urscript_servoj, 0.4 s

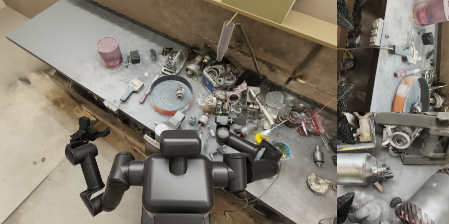R joints -27 -53 57 -120 -125 -67 -68, 466 -328 29, 48 -24 -85, -86 7 -50, 89. L joints 18 21 46 -132 -4 54 -69, 379 448 142, 76 -30 -58, -37 -93 -2, 95. Camera -191 18 1293, 49 2 -87, 1 -100 -2
servoj([-0.4735, -0.9265, 0.9905, -2.0956, -2.1742, -1.1735, -1.1932]) # right
rq_move(14) # right
servoj([0.3120, 0.3747, 0.8097, -2.2968, -0.0630, 0.9461, -1.2069]) # left
rq_move(0) # left

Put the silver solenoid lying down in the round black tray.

servoj([-0.4771, -0.9162, 0.9902, -2.0815, -2.1747, -1.1770, -1.1979]) # right
rq_move(180) # right
